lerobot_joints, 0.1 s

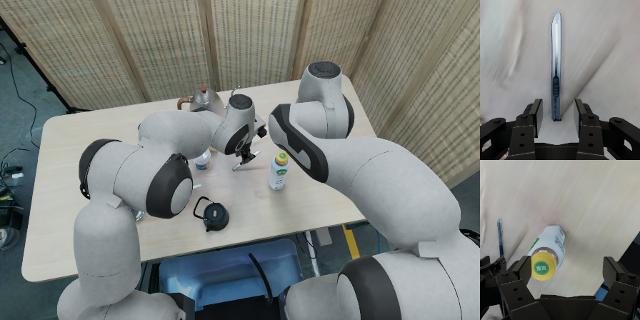R joints 7 -18 -4 -141 -1 123 13, 435 -228 280, 0 0 -100, -81 -59 0, 70. L joints -19 31 -10 -113 9 143 -27, 532 -51 67, 0 0 -100, -81 -59 0, 32. Camera -41 -26 1096, 48 -2 -88, -6 -100 -1
{"right_j1.pos": 6.6, "right_j2.pos": -17.7, "right_j3.pos": -3.6, "right_j4.pos": -141.3, "right_j5.pos": -1.2, "right_j6.pos": 123.4, "right_j7.pos": 12.6, "right_grip.pos": 82, "left_j1.pos": -19.1, "left_j2.pos": 30.9, "left_j3.pos": -10.5, "left_j4.pos": -113.3, "left_j5.pos": 9.3, "left_j6.pos": 143.2, "left_j7.pos": -26.6, "left_grip.pos": 37}

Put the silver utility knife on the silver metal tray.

{"right_j1.pos": 6.6, "right_j2.pos": -17.7, "right_j3.pos": -3.6, "right_j4.pos": -141.3, "right_j5.pos": -1.2, "right_j6.pos": 123.4, "right_j7.pos": 12.6, "right_grip.pos": 83, "left_j1.pos": -19.1, "left_j2.pos": 33.6, "left_j3.pos": -9.9, "left_j4.pos": -112.7, "left_j5.pos": 9.8, "left_j6.pos": 145.5, "left_j7.pos": -25.8, "left_grip.pos": 38}
